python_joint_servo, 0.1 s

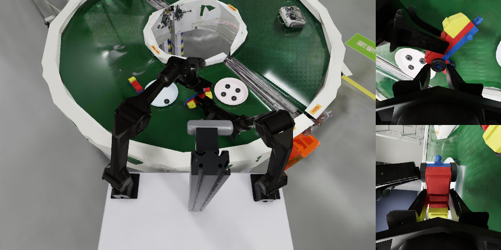R joints 28 112 -39 -24 -56 -89, 381 -7 104, 66 72 -21, 0 -28 -96, 31. L joints -34 120 -110 -12 63 -11, 413 -18 141, 24 -35 -90, 33 91 -26, 27. Camera -191 30 936, 47 0 -88, 3 -100 1
right.servo_j([0.490, 1.954, -0.689, -0.422, -0.979, -1.560])
right.gripper.move(0.031)
left.servo_j([-0.599, 2.099, -1.926, -0.211, 1.101, -0.194])
left.gripper.move(0.027)

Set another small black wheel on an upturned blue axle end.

right.servo_j([0.486, 1.953, -0.688, -0.420, -0.982, -1.561])
right.gripper.move(0.015)
left.servo_j([-0.599, 2.099, -1.927, -0.210, 1.102, -0.194])
left.gripper.move(0.019)
